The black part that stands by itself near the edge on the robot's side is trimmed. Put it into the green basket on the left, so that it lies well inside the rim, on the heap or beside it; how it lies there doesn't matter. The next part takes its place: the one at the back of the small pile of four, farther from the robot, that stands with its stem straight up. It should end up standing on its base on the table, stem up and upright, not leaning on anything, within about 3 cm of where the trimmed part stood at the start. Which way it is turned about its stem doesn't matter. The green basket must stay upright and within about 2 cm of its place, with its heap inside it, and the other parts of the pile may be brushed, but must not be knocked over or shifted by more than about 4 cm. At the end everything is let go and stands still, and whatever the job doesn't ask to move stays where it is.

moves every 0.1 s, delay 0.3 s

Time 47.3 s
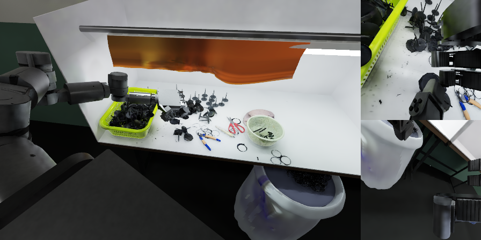C543 R651663252529567568410493544124e584630172 L489643410488599502579509561000e391568361 E537543

L484501482500501501500e485492491
L494500493e495497497
L498500499
hold
hold
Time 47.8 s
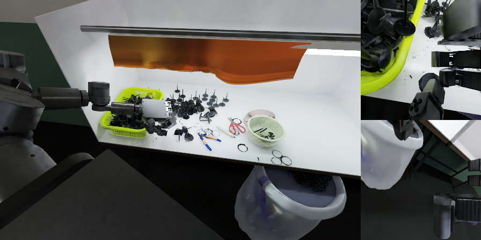C543 R651663252529567568410493544124e584630172 L476645395487599503581509558000e377564354 E537543

hold
L500506500
L500512500
L501513499
L501513499
L500514499
L500515499
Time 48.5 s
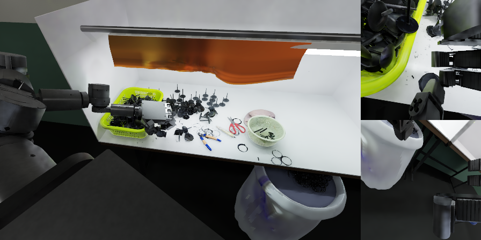C543 R651663252529567568410493544124e584630172 L475648395486599504581509558000e378566354 E537543

L501515499
L501509500
L500507499
L500509500
L500510499
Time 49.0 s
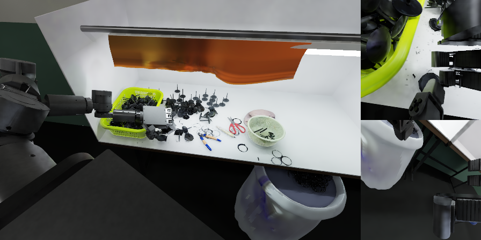C543 R651663252529567568410493544124e584630172 L475655395486599504581509558000e380570354 E537543

L501508500
L500504500500500500528
L500501500500500500528
L500500500500500500515
hold
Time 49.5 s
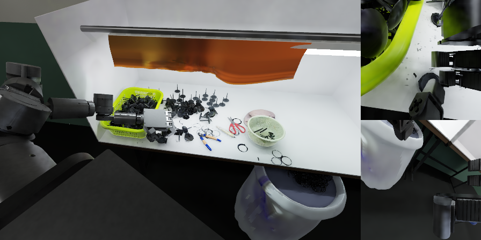C543 R651663252529567568410493544124e584630172 L475659395486599504581509558005e381573354 E537543

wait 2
L500494500
L500488500
L500486500
L500490501
L500490500500500500508
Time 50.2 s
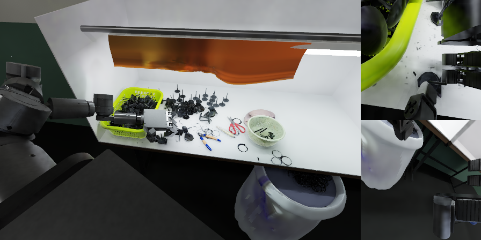C543 R651663252529567568410493544124e584630172 L475658394486599503581509558024e381573354 E537543

L500487499500500500508
L500486500
L499486500
L500486499
L500486500
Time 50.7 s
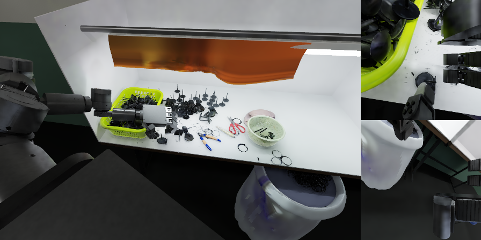C543 R651663252529567568410493544124e584630172 L476651394486599503581510558031e379568354 E537543

L499486500
L499490500
L500490499501500500517
L500487497500500500516
L500486497500500500507
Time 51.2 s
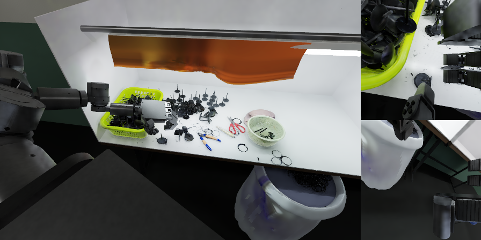C543 R651663252529567568410493544124e584630172 L475644394486599503581509558031e376563353 E537543

L499487498
L499487497
L500489498
L500495500
hold
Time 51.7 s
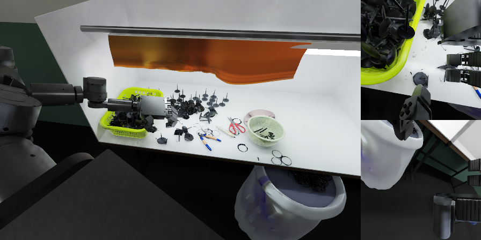C543 R651663252529567568410493544124e584630172 L475638392487599503581509557045e374560352 E537543

hold
hold
hold
hold
hold
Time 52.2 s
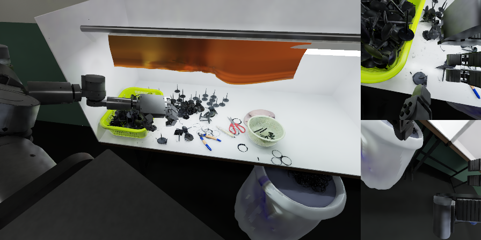C543 R651663252529567568410493544124e584630172 L476636391486599503581509557045e373558352 E537543

hold
hold
hold
hold
hold
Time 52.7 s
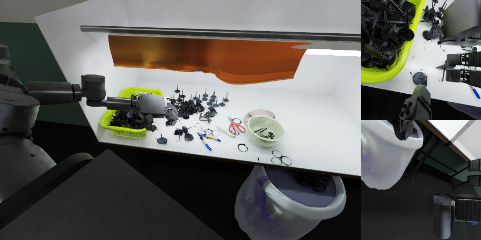C543 R651663252529567568410493544124e584630172 L476636391486599503581509557045e373558352 E537543

hold
hold
hold
hold
hold
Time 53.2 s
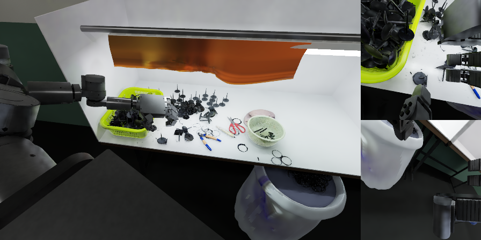C543 R651663252529567568410493544124e584630172 L476636391486599503581509557045e373558352 E537543

done
